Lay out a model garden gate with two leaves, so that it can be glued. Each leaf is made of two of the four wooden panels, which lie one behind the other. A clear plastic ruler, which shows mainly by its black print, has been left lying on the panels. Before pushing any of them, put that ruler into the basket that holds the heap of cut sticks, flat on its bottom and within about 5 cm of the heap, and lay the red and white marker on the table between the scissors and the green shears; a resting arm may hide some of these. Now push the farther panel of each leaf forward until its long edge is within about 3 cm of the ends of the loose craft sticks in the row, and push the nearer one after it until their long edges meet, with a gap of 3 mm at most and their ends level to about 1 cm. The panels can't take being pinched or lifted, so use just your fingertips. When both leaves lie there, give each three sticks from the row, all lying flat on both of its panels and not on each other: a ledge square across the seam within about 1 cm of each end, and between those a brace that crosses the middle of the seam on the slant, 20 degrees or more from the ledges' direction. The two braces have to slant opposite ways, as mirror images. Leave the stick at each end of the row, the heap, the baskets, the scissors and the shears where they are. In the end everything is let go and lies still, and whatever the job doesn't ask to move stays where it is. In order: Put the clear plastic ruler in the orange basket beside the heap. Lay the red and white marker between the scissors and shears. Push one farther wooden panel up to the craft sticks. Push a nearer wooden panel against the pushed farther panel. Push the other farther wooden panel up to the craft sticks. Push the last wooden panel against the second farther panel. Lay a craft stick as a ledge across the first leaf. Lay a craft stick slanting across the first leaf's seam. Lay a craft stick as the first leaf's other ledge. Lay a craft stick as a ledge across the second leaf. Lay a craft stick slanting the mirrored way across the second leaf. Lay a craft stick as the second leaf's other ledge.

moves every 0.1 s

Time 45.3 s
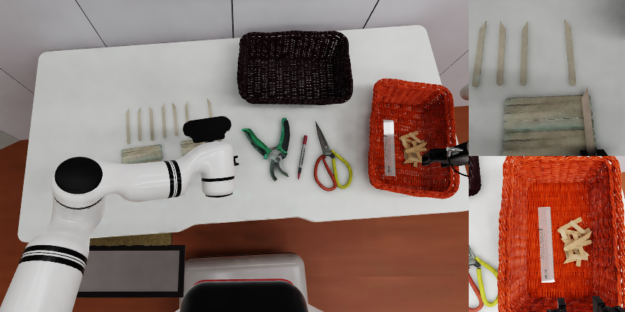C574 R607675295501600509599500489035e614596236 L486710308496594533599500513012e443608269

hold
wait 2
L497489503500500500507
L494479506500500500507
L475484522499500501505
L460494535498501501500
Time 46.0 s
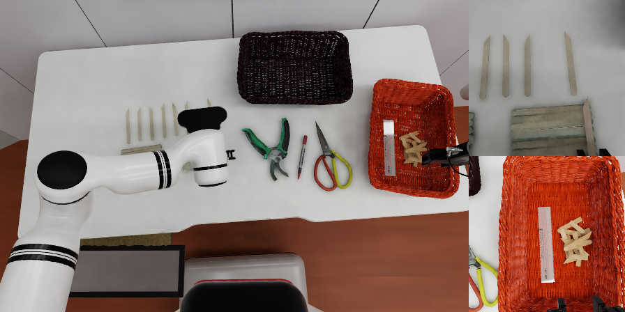C574 R607675295501600509599500489035e614596236 L481705312497595532600500510019e439605271

L450500543498498500500
L451501541498498500500
L462501530
L474501521498498499500
L489501509
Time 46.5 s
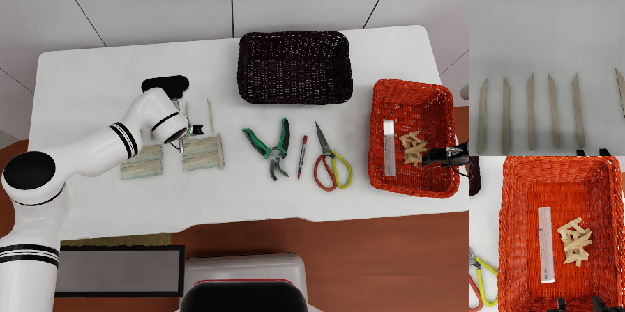C574 R607675295501600509599500489035e614596236 L463705327497596529599500510019e431603270

L494500503
L500500499
hold
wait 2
L499506508
L499512517501499501500
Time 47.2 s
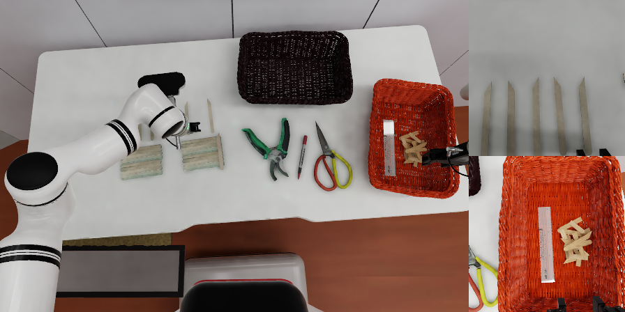C574 R607675295501600509599500489035e614596236 L462706330496596529599500511019e432604270

L501514515
L504513507
L503509502
L502505500
L502504500
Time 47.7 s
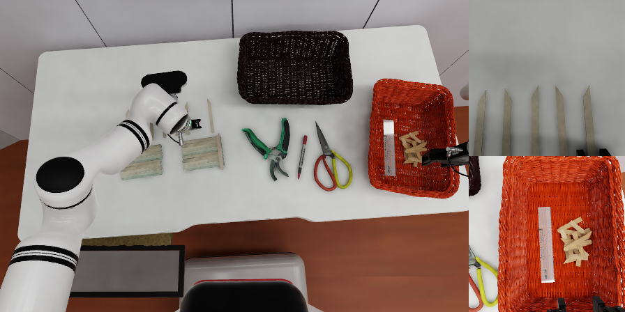C574 R607675295501600509599500489035e614596236 L462711333496596529599501512019e438608269

L501504500
L501504500500500499493
L501503500500500499492
L501503499499500500490
L503502498499501500494
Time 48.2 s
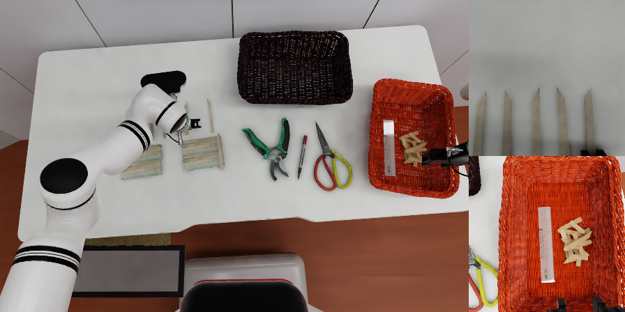C574 R607675295501600509599500489035e614596236 L461712333496596529599500512009e439609269

L503502498
L502501498
L502501498
L501501498
L501493499
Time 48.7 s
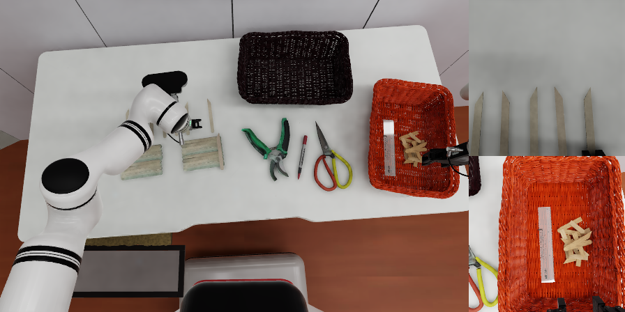C574 R607675295501600509599500489035e614596236 L462712333496596529599500512008e440609269

L501486499
L497483502
L496483504
L496490504
L497495504
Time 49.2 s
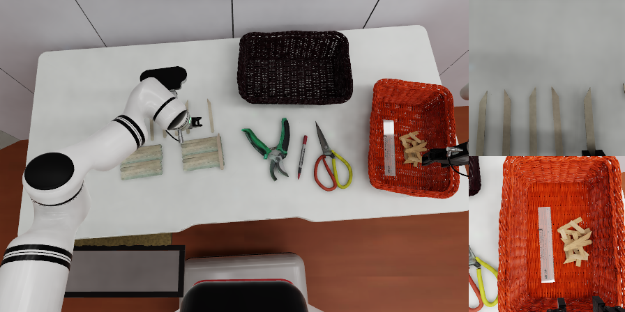C574 R607675295501600509599500489035e614596236 L463706332497596528599500511008e436605270

L497498502
L498498502
L498498502
L497498502
L498499502
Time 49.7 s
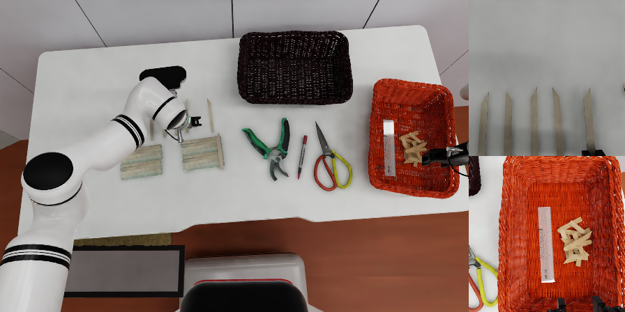C574 R607675295501600509599500489035e614596236 L462706332497596528599500511008e436605270

hold
hold
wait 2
L503496489
L506492477
L506494469500510500500
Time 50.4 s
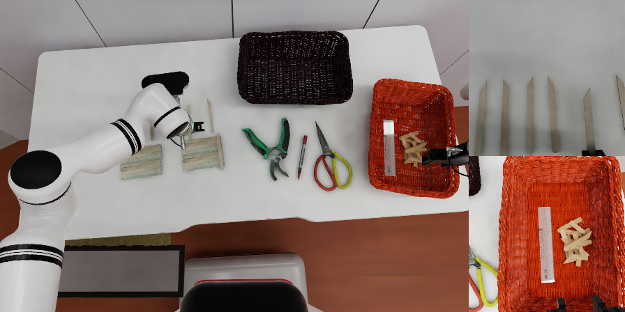C574 R607675295501600509599500489035e614596236 L465704328497596529599500512008e433604270

L504497469500519500500
L504500468500523500500
L505501469501525500500
L506504470500523500500
L505506472500519499500
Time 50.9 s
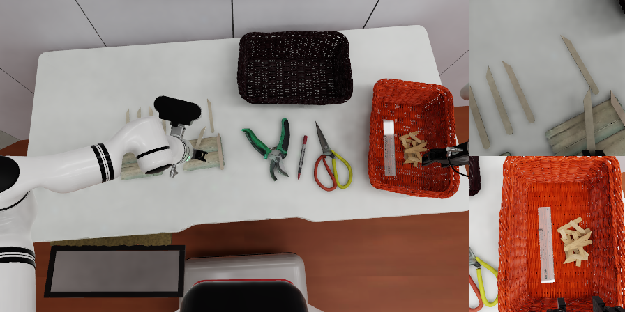C574 R607675295501600509599500489035e614596236 L469705311509596528595500469008e420601268

L503510481500510499500
L501514487
L501512494
L502509496
L500505500
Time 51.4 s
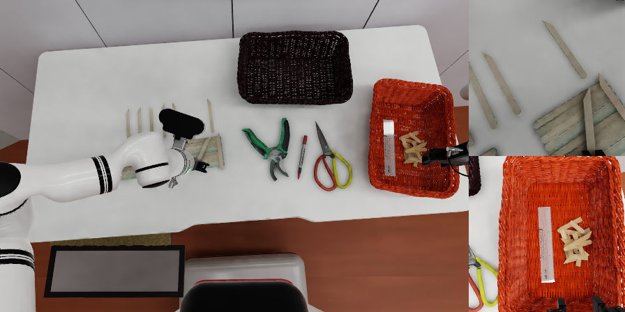C574 R607675295501600509599500489035e614596236 L470709307511596528593500464008e419604266

L500503499
hold
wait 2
L500500499500500500506
L500500500500500500506
hold
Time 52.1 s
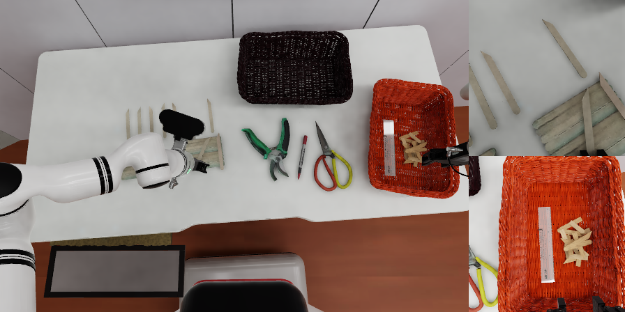C574 R607675295501600509599500489035e614596236 L470710307511596528593500463013e419604266

hold
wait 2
L498490502500498500507
L496479505500497500507
L485483522499486500505
L475493536498476501500
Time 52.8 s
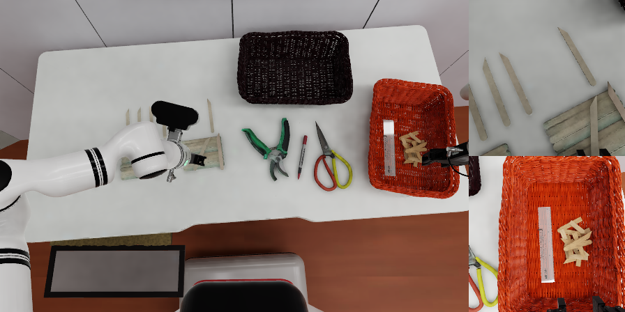C574 R607675295501600509599500489035e614596236 L466705312508596527597499476019e419601267

L469499541498472502500
L474500538498473500500
L480501529499479500500
L486501520499485501500
L496501508499493500500
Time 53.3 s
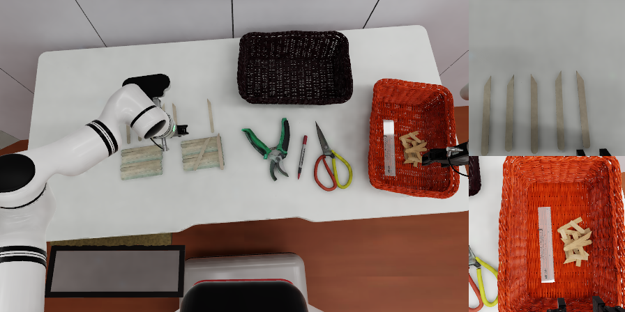C574 R607675295501600509599500489035e614596236 L454705326496597526599500513019e426603269

L500500503
hold
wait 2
L500505508
L500510517
L501512516
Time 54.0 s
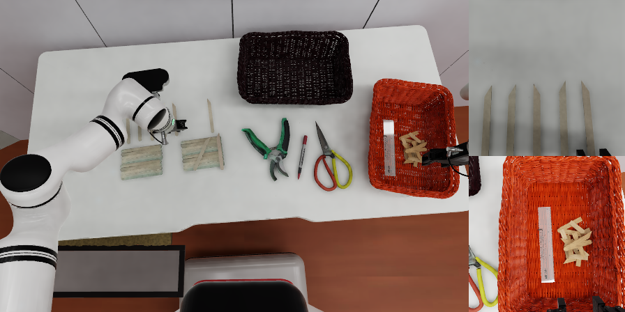C574 R607675295501600509599500489035e614596236 L453708331496597525599500514019e430605269

L503512509
L503509503
L502505501
L502503500
L501503500
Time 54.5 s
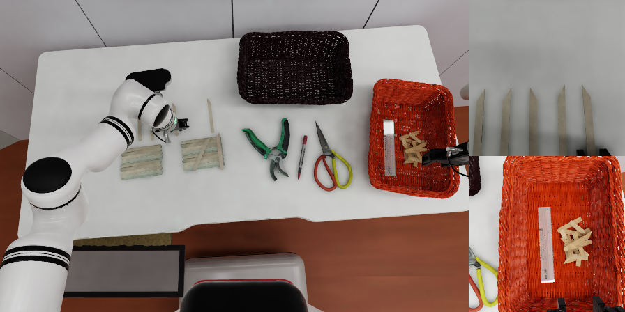C574 R607675295501600509599500489035e614596236 L454711332496597525599500514019e435608269

L501503500500500500492
L500504500500500500492
L500503500500500500490
L500502499500500500494
L500501498
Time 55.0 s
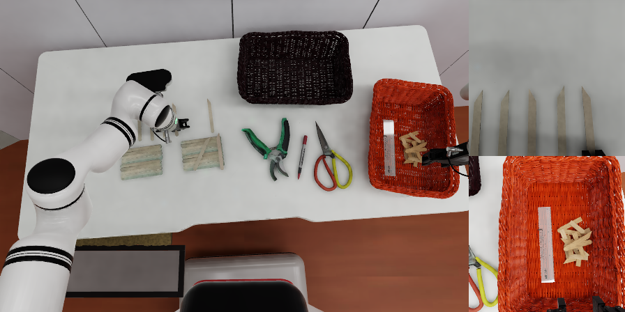C574 R607675295501600509599500489035e614596236 L454712333496597526599500514008e435609269

L500501499
hold
hold
L500493499
L500485499
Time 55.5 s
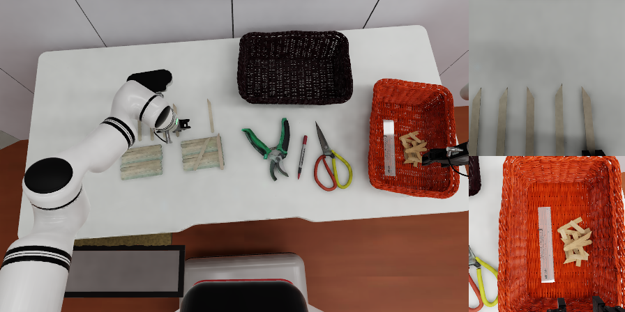C574 R607675295501600509599500489035e614596236 L455711332497597525599499514008e435608269

L498483501
L497484503
L498491502
L498496502
L499499501
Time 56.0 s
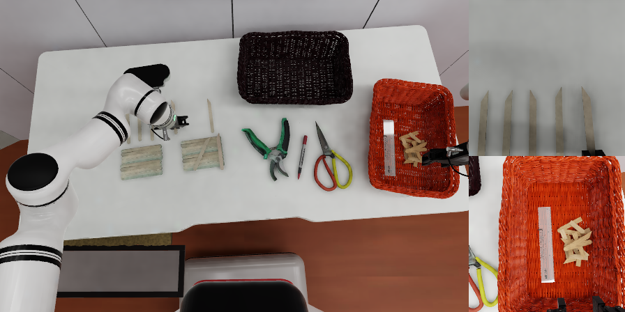C574 R607675295501600509599500489035e614596236 L454706332497597525599500514008e431604270

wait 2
L502495489
L504492477
L507494460
L508498450
L509503449500503501500
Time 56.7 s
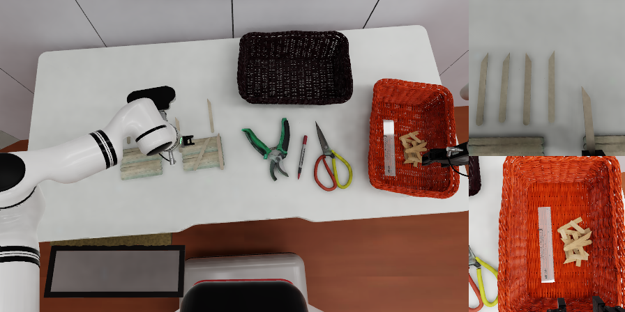C574 R607675295501600509599500489035e614596236 L459704315496597526599500515008e423601269

L508506454500503501500
L505511470
L504515483
L501512493
L503509496
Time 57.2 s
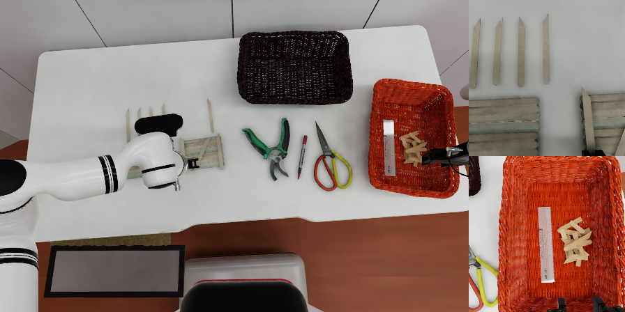C574 R607675295501600509599500489035e614596236 L461709305496597526599501513008e421603267

L501505499
L501503499
hold
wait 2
L501501500500500499506
L500501500500500499506
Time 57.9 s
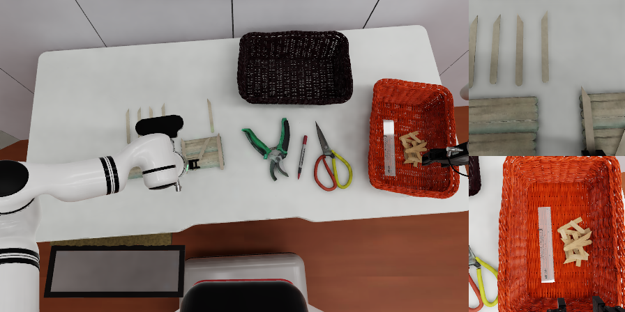C574 R607675295501600509599500489035e614596236 L462710304497597526599500513011e421604267

hold
hold
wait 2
L499489502500500500507
L497479504500500500507
L486483522500501500505
